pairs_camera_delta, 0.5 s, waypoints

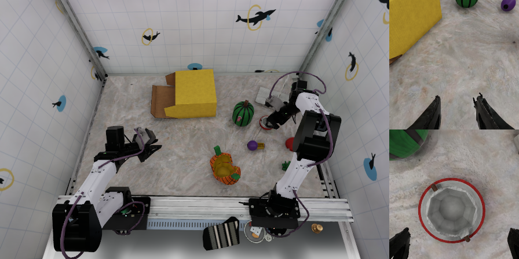R 379 -49 1029, -20 28 94, 73 -60 34, 91. L -160 62 911, 76 -15 63, 52 73 -45, 32. Camera 946, -3 -50 -87

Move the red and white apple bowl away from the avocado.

R: position x=-13 y=+17 z=+39 rotation rx=-0.2 ry=-0.6 rz=-1.0 grip=+1 | L: position x=+0 y=+0 z=+0 grip=+1
